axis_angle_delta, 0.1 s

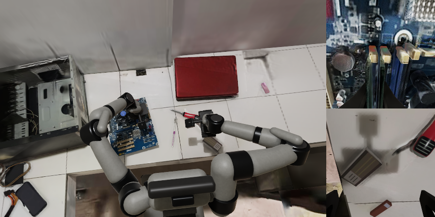R 305 -190 181, 1 -2 -100, 100 -1 1, 89. L 442 153 57, -2 -1 -100, -22 98 0, 13. Camera -33 45 1291, 38 -2 -92, -9 -100 -1

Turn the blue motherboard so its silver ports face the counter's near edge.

left position: 1.5 1.1 0.5; rotation: 0.02 -0.06 1.00 10.0; gripper: 0.0
